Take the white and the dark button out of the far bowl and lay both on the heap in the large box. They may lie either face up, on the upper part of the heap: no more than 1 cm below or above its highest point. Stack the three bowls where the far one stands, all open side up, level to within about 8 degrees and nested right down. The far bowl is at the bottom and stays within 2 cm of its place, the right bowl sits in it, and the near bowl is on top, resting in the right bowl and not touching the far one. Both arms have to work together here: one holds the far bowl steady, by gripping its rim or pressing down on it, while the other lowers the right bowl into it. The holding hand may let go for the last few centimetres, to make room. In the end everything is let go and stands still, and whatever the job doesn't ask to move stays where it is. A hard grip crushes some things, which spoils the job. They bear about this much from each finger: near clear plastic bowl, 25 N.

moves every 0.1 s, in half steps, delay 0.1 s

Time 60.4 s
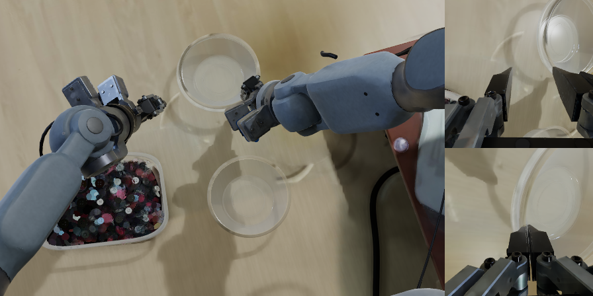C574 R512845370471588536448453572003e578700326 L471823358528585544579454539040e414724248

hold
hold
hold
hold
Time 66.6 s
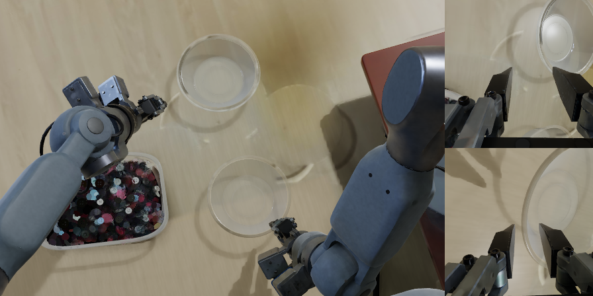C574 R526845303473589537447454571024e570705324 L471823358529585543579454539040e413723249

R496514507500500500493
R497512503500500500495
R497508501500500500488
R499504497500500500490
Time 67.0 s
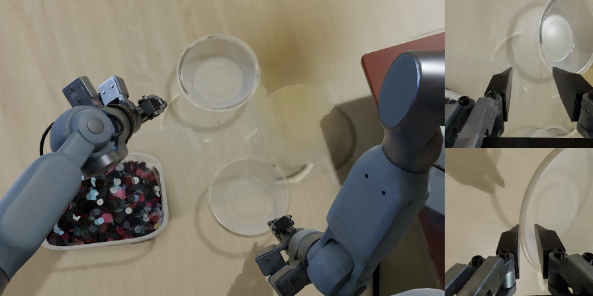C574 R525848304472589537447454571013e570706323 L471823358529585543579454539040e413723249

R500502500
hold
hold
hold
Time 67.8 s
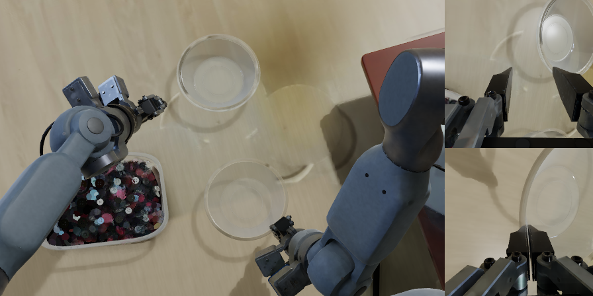C574 R525845304473589537447454571003e570704324 L471823358529585543579454539040e413723249

R494430506
R491420508
R492448504
R497482501
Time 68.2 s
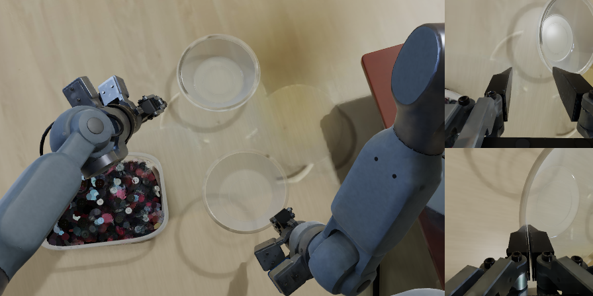C574 R524833305473589537447454571003e572695327 L471823358529585543579454539040e413723249

R502498501
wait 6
R495498530
R490498558
R484496581
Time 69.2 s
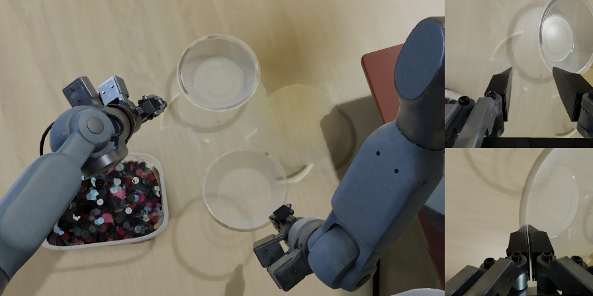C574 R524831308473589535447455572003e572691327 L471823358529585543579454539040e413723249

R484498581
R483498581
R483496579501500503500
R483496579e514482502
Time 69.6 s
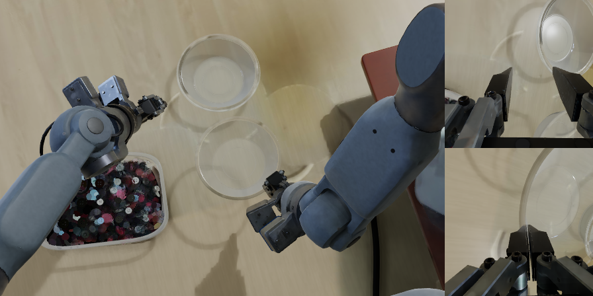C574 R521831322472589535448455572003e571685328 L471823358529585543579454539040e413723249

R486496582e518490502
R484496581
R481496580
R483496581
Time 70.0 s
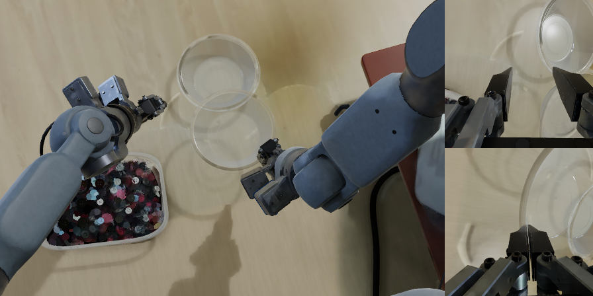C574 R518831337472589535448455573003e574682329 L471823358529585543579454539040e413723249

R483496579e519504500
R485496579504500501500e527510500
R485498579
R483498574
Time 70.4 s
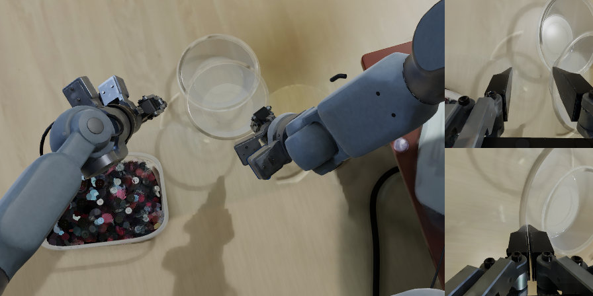C574 R516831352471589536448454572003e576682329 L471823358529585543579454539040e413723249

R483504574501500503500
R481508574e513530498
R487510567e518536497
R492506544
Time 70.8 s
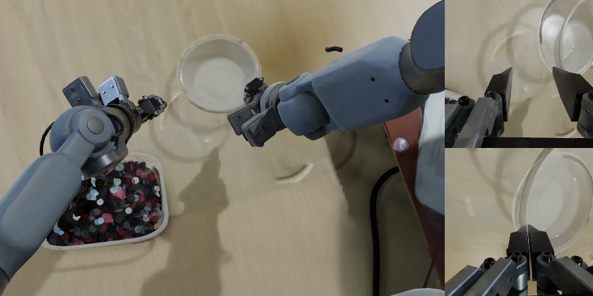C574 R513832365471589535448454572003e576684328 L471823358529585543579454539040e413723249

R493520521
R496534505
R498536499e506542494
R497528501e511538493
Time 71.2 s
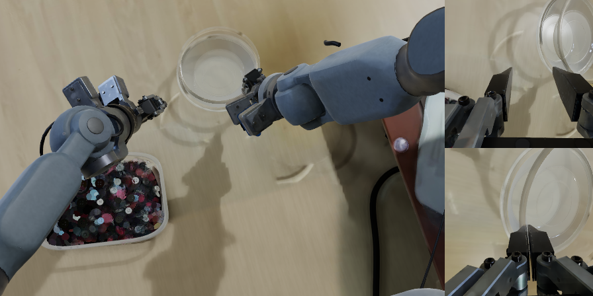C574 R512836370470588536448454572003e576690328 L471823358529585543579454539040e413723249

R498522506
R499520504
R497518503
R496516501
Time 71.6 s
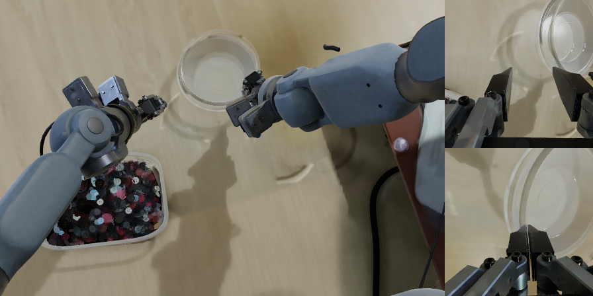C574 R512840370471589536449454572003e577695327 L471823358529585543579454539040e413723249

R496516501e510524495
R496514501e513524494
R500510500
hold
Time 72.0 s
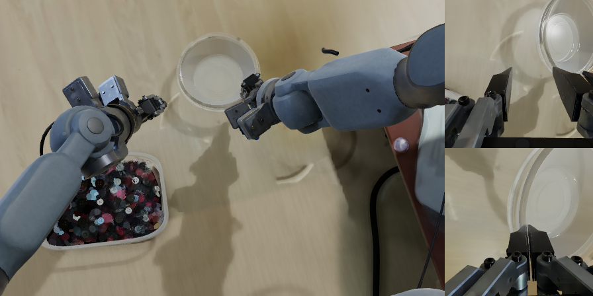C574 R511843370470589536449454572003e578698326 L471823358529585543579454539040e413723249

hold
hold
R499502502500500500513
R500500500500500500513
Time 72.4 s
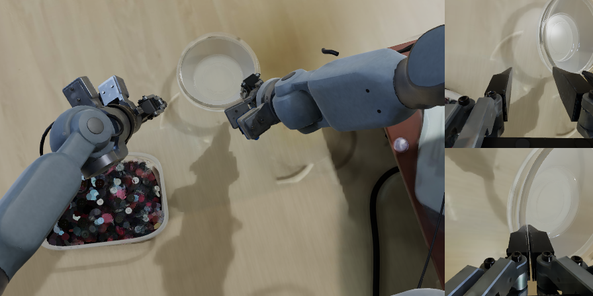C574 R511843370470588536449453572005e578699326 L471823358529585543579454539040e413723249

R500500500500500500509
hold
hold
hold
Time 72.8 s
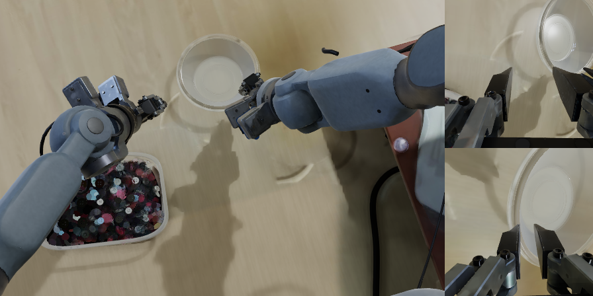C574 R512843371470588536449453572015e579698326 L471823358529585543579454539040e413723249

hold
R507476490
R516452478
R523436474499498502506
R529436469499498502506
R543432465500500500519e567442501
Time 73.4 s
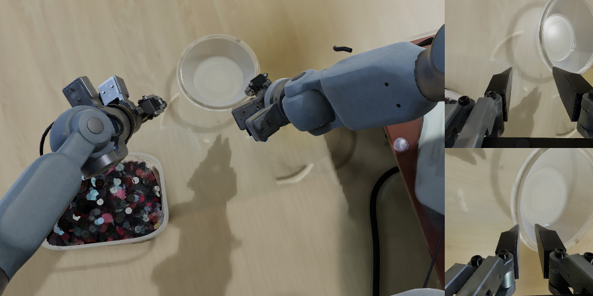C574 R516834367470588536449453572018e586690327 L471823358529585543579454539040e413723249

R549426459500500500517e575440495
R549424457497500501526
R548424456500498500518
R529454474500498500510
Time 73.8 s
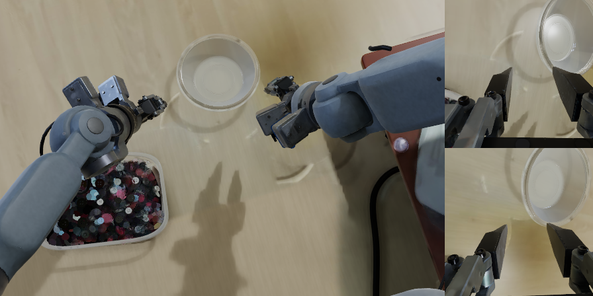C574 R526819360470588536449453572045e599679326 L471823358529585543579454539040e413723249

R507486485
hold
hold
hold
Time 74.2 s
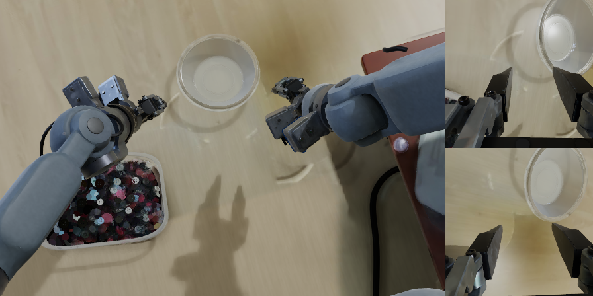C574 R528815357470588536449453572051e603674325 L471823358529585543579454539040e413723249

hold
hold
hold
hold
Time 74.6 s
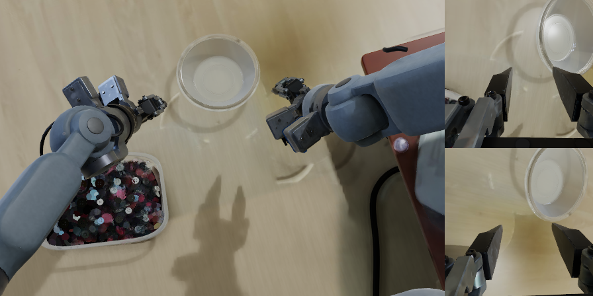C574 R528815357470588536449453572051e603674325 L471823358529585543579454539040e413723249

hold
hold
hold
hold
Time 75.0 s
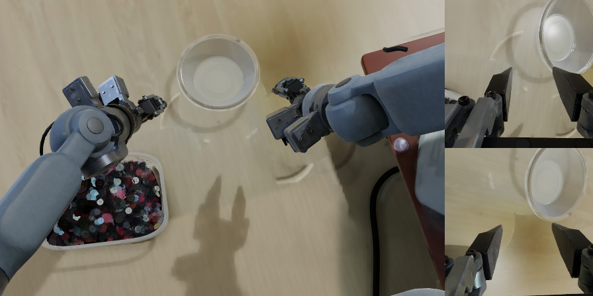C574 R528815357470588536449453572051e603674325 L471823358529585543579454539040e413723249

hold
hold
hold
hold
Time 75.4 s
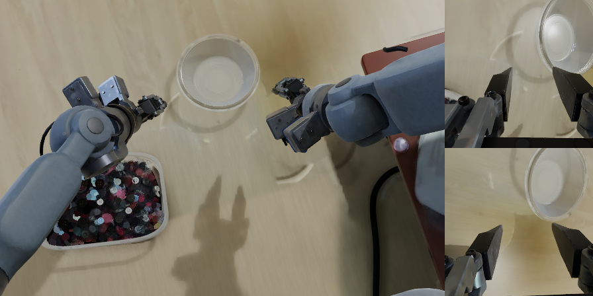C574 R528815357470588536449453572051e603674325 L471823358529585543579454539040e413723249

done
